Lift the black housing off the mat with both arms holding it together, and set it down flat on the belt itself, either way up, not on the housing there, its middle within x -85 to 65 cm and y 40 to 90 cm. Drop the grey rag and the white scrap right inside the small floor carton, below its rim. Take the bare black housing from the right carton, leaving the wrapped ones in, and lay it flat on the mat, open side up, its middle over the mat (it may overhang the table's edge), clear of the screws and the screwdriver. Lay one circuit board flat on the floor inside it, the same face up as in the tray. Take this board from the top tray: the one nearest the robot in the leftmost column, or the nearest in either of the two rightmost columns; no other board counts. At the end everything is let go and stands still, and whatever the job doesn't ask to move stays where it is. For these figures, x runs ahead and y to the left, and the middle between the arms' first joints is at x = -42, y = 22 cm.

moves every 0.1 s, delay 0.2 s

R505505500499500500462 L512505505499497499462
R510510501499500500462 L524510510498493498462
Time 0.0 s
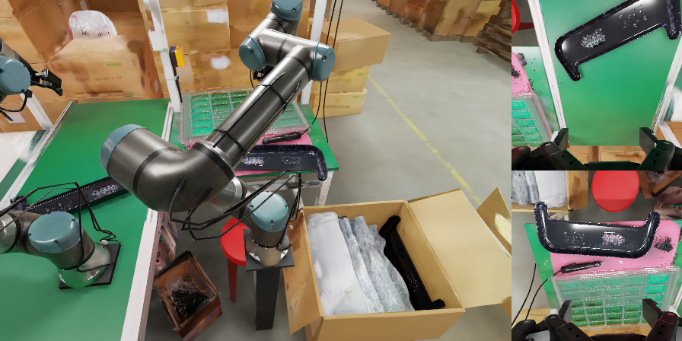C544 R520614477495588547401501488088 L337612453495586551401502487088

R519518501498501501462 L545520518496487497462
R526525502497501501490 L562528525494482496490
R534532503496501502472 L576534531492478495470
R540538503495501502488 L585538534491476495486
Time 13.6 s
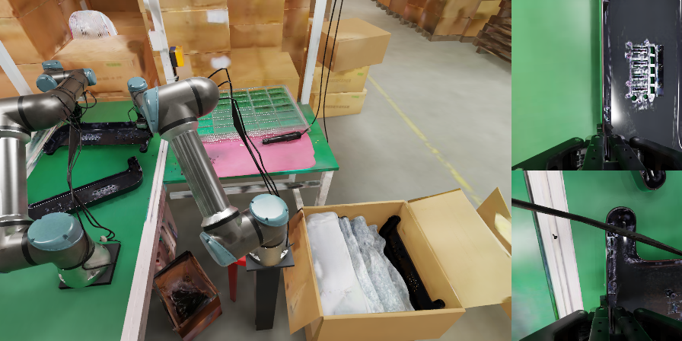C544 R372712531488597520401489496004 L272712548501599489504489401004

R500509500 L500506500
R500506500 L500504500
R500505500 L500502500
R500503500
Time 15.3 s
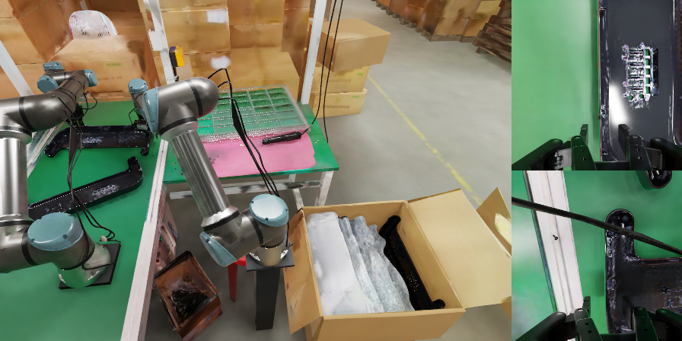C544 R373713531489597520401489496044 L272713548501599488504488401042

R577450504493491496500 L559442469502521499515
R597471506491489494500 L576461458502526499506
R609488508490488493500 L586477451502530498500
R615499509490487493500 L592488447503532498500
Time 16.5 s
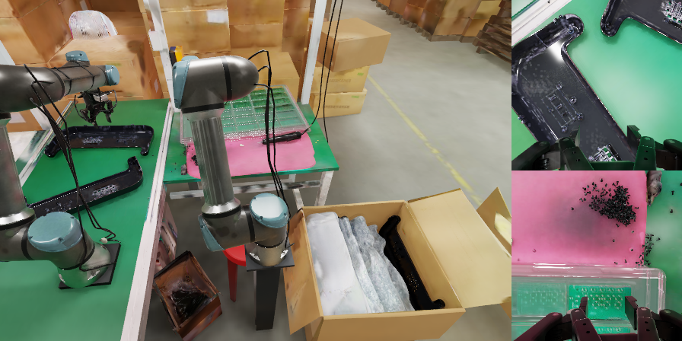C544 R436697534499600502403499476050 L323690522498600493447493416062

R560510488 L598499443502535498500
R538506492 L598499443502535498500
R520503496 L598499443502534498500
R510501498 L597499444503534498500
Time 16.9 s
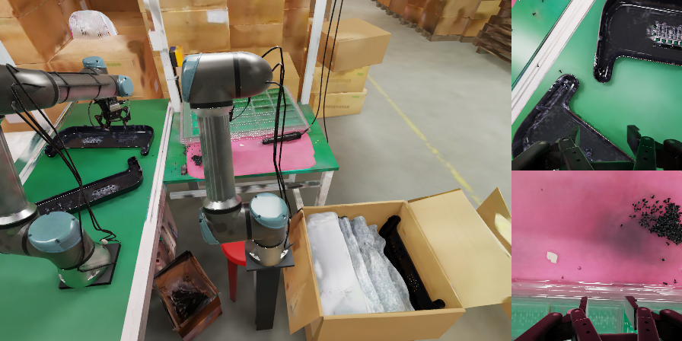C544 R461701531500600500404500473050 L350689507498600496423496437062

R504499499 L598501445503532498500
R502499500 L599503447503531498500
L600507451502527498500
L602511454502524499500
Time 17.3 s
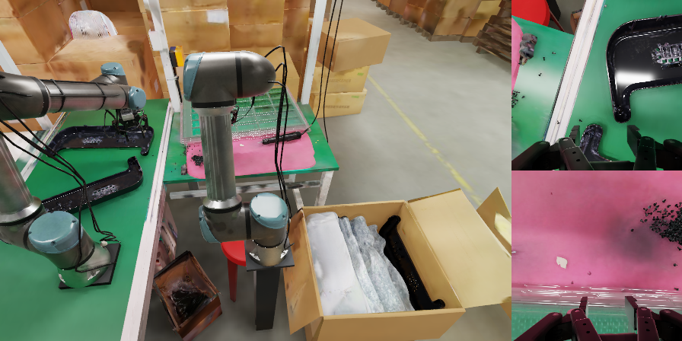C544 R464702530500600500404500473050 L371689496499600497409498458062

R498499500 L602516460501519499500
R498500500 L602520464501514499500
R498500500 L591521472501509499500
L580522477501506499500
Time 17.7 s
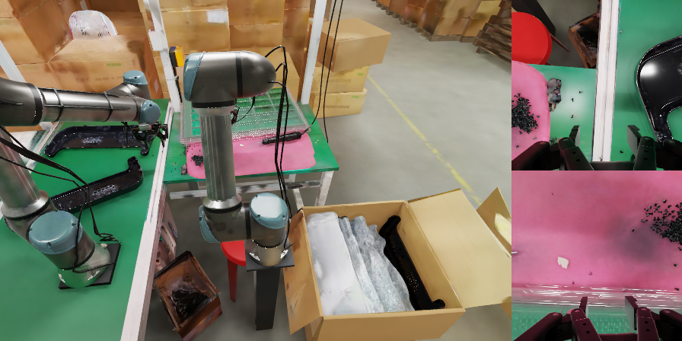C544 R465702530500600500404500473050 L398692484500600499402499481062

L556517485501503500500
L535511490
L519506495
L509503498
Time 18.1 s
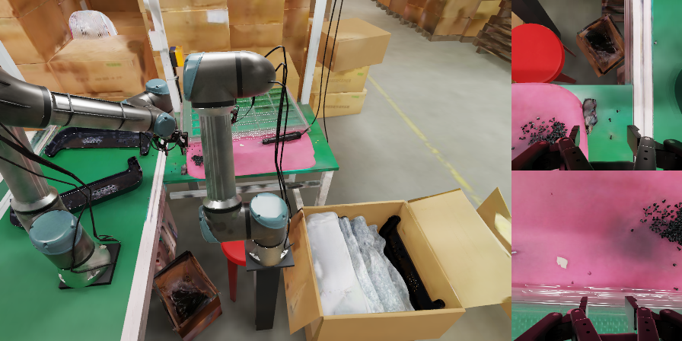C544 R464702530500600500404500473050 L418696478500600500401500487062

L504502499
L502501500
hold
hold
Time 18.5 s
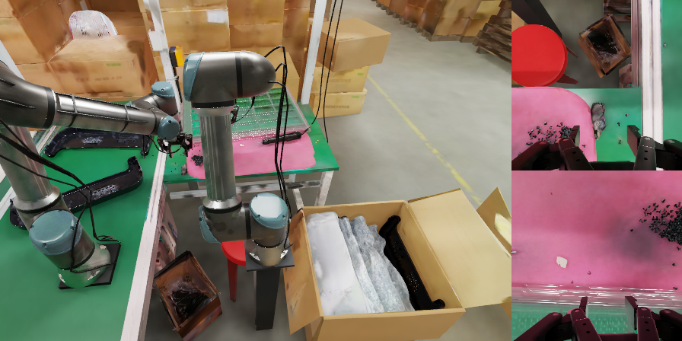C544 R464702530500600500404500473050 L421698477500600500401500487062

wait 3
R511502496 L500513501499498500500
R521504493 L501526502499495500500
R537507486 L501543503499494500500
R551508481 L502556503500493500500
R557516479 L501555502500495500500
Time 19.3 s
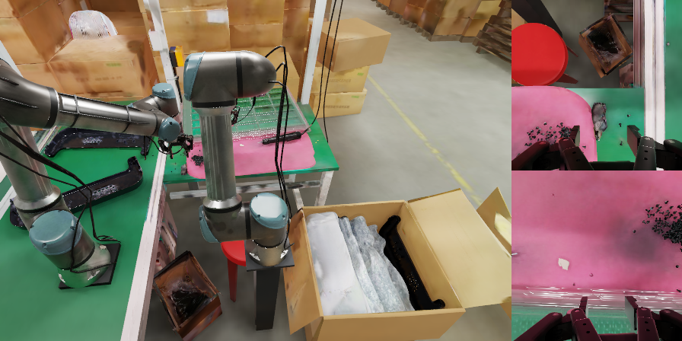C544 R466703530500600499404500473050 L422700478500600500401500486062

R560524477 L501550501500497500500
R547532482 L500536500
R533537487 L500523500
R520529492 L500513500
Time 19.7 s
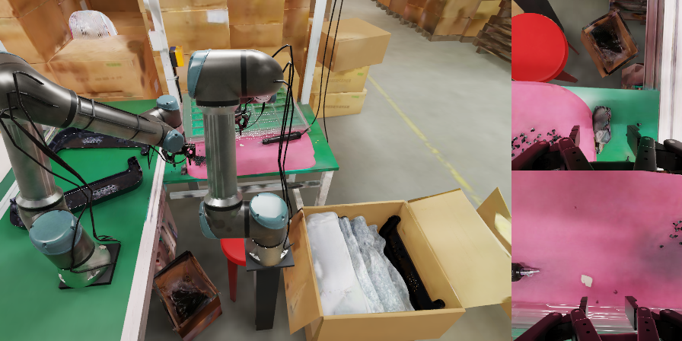C544 R479707525500600499404500473050 L422713478500600500402500481062

R510521495 L500506500
R505513497 L500503500
R503506498
R501503499
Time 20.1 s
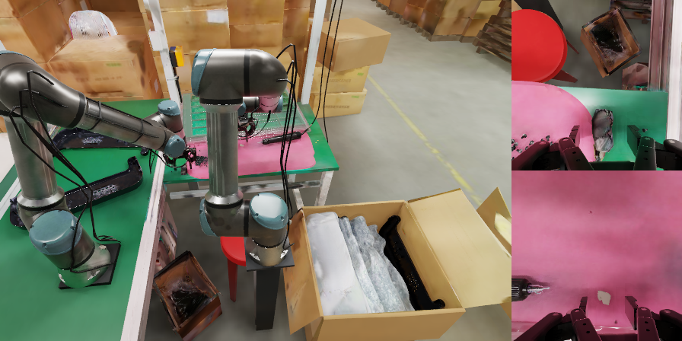C544 R485714523500600500404500473050 L422717478500600500402500481062

hold
hold
hold
hold
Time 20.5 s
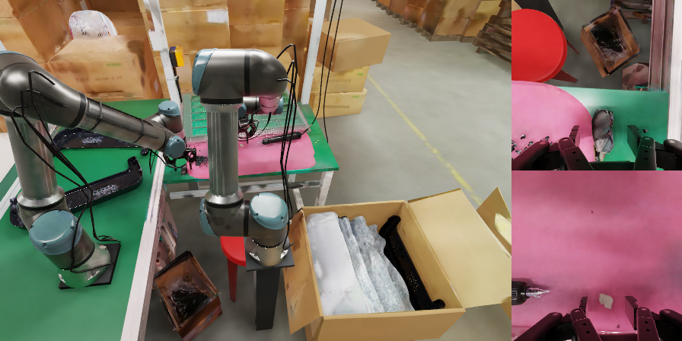C544 R486715523500600500404500473050 L422718478500600500402500481062

hold
R500503500500500500480 L500499500500500500460
R500506500500500500480 L501499500500500499460
R500508501500500500480 L501499500500500499460
R500509500
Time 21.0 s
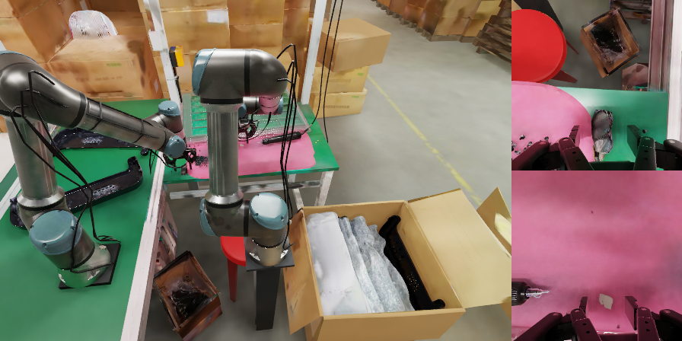C544 R486715523500600500404500473050 L422718478500600500402500481062

R500509500500500500489 L500499501500500500460
R500509500 L500500500500500500461
R500507500 L500500500500500500476
R500505500 L500500500500500500478
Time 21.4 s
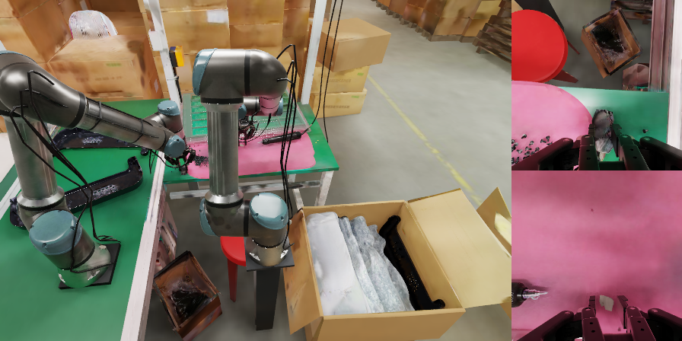C544 R486717523500600500404500473030 L422717478500600500402500481023

R500503500 L500500500500500500481
L500500500500500500486
L500500500500500500486
L500500500500500500486
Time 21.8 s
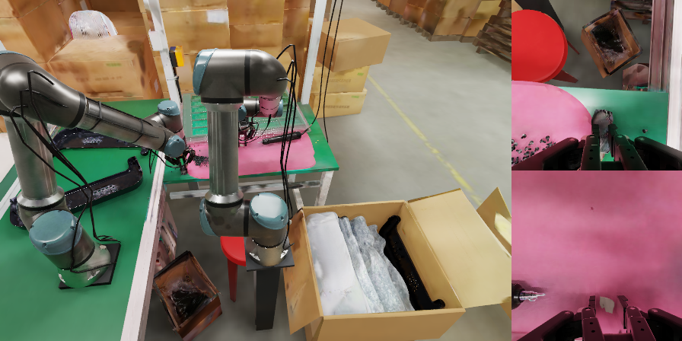C544 R486718523500600500404500473030 L422717478500600500402500481014

hold
R500500500500500500470 L500490500
R500500500500500500470 L500480500
R500500499500500500470 L505465487502493502490
R500500499 L510452474503487504490
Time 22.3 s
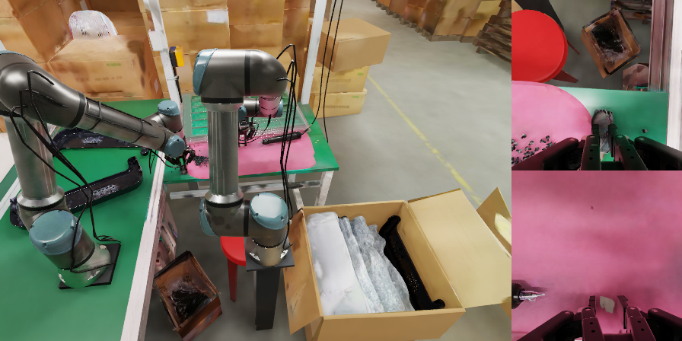C544 R486718523500600500404500473030 L422717478500600500402500481014

R499499498499500500479 L517457453506477508490
R499497498499500500483 L522465436507469510490
R499488498499500500483 L523479423509463512490
R500479498499500500483 L524490417510460513490
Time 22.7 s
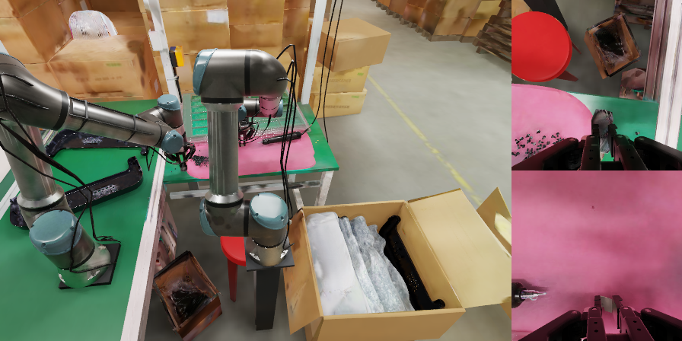C544 R486718523500600500404500473018 L424707473497600502404498471014

R498466493 L521504415510458513490
R497455489 L517515415511457514490
R494456476 L511529416511457514490
R491460465 L507540417511457514490
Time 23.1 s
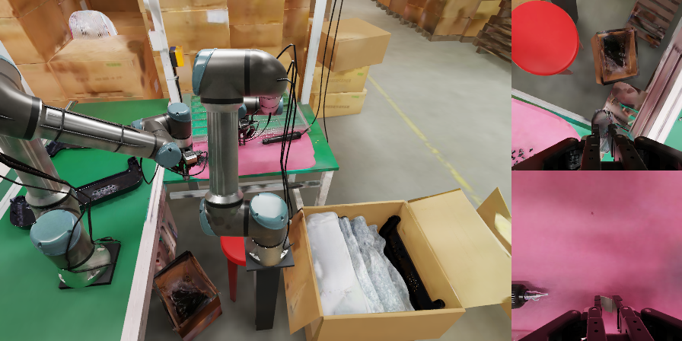C544 R486715522500600499404500473018 L431704454485599506419492442014

R489469453 L501553420511457514490
R488477446 L496563422510457514490
R487482442 L491572426510459514490
R486485440 L487578429510461513490
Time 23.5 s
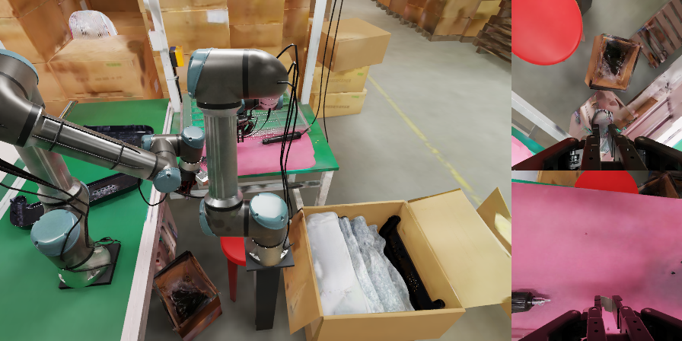C544 R485706516500600499404500473018 L434711436473596507442490419014

R487487442 L481584436509464512490
R487489444 L477588441508467511490
R490491459 L472592450507471510490
R493494472 L468594456506475509490
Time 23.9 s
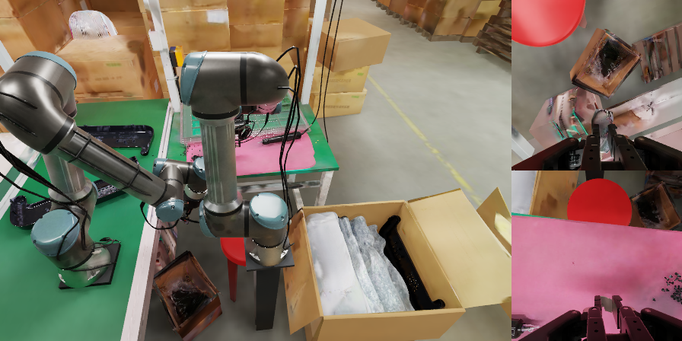C544 R481702500500600499404500473018 L432731417460592502477492403013

R496496484 L465595463505479508490
R498497492 L463595468505482507490
R499498496 L465584474504485505490
R499498498 L469574478503487504490
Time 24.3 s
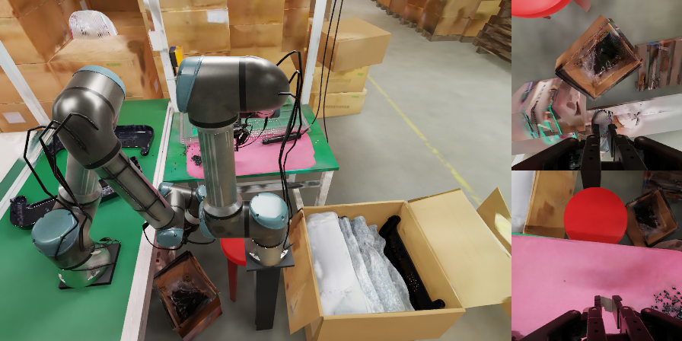C544 R480701492500600499404500473018 L426753406453588497500497400013

R500498499 L477552485502491503490
L484533490501494502490
L490518495501497501490
L494509497
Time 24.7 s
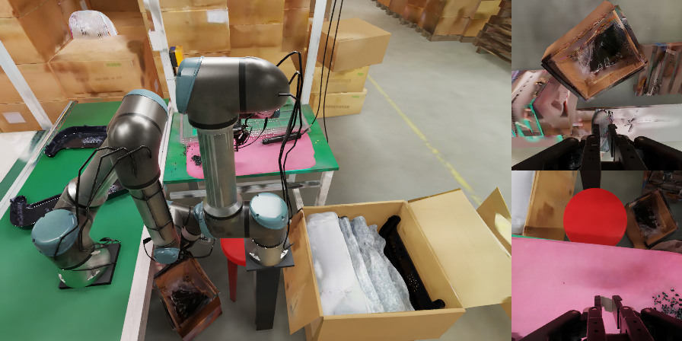C544 R480701492500600499404500473018 L419771400451587494511499401013

L496504499
L497502499
L498501500
hold
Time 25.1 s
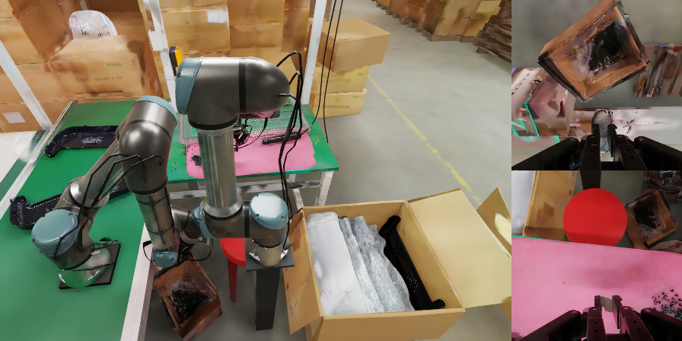C544 R480700491500600499404500473018 L417774399451587494513500401013

hold
hold
hold
L501499500500500500540
L501499500500500500540
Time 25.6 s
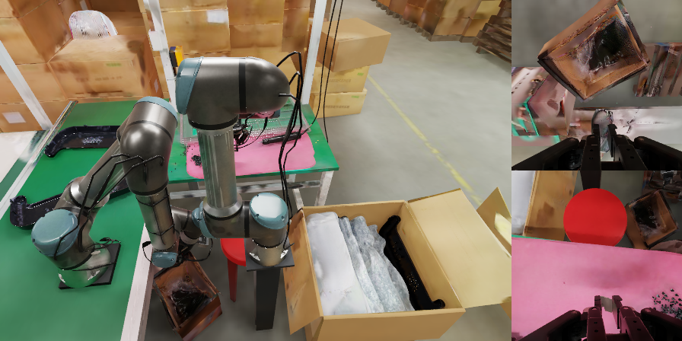C544 R480700492500600499404500473018 L417775399450587494513500401013

L501499500500500500540
L501499500500500500540
L507486504499502499540
L512473507499504499532
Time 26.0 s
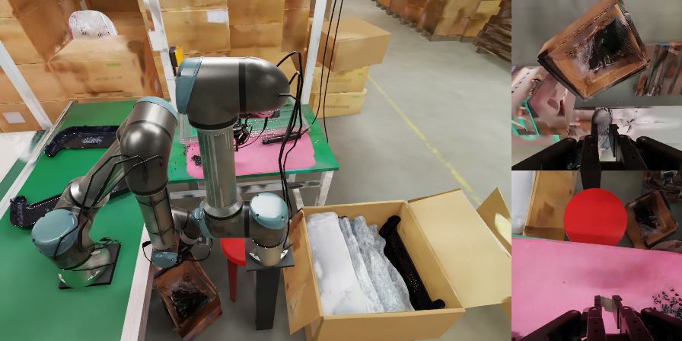C544 R480700492500600499404500473018 L417774399450586494513500401025

L521449514498508497517
L528429519497511496513
L532412526496516495511
L535402532496519494505
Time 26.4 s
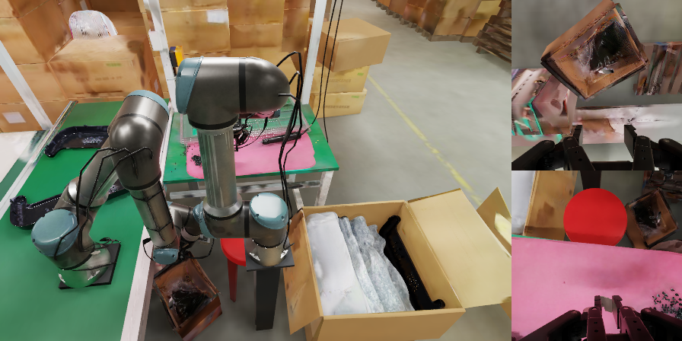C544 R480700492500600499404500473018 L419768401451587495509499400058

L532397541495524493500
L530395548494528492500
L524398558492533490500
L519401566491537488500
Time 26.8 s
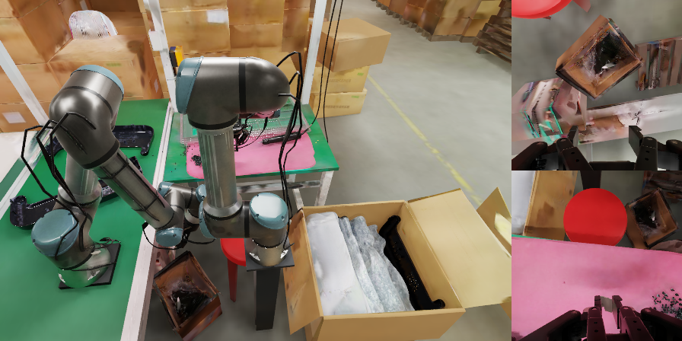C544 R480700492500600499404500473018 L428746408455589499494496400066

L513407575491539486500
L509412581491539485500
R494500487501496501490 L503420589492530482500
R488500475501493502490 L499427596493522480500
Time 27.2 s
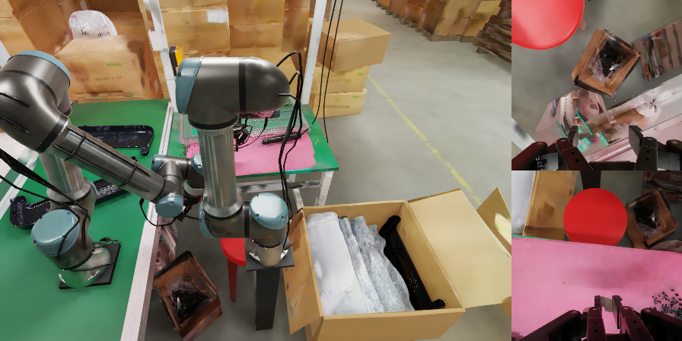C544 R480700492500600499404500473018 L433723423464593504465491407066

R478500452501486504490 L493438602495506477500
R470499434501480505490 L488447607496492475500
R463502419502476506490 L485458606497479474500
R459505410502474507490 L482466604497470474500
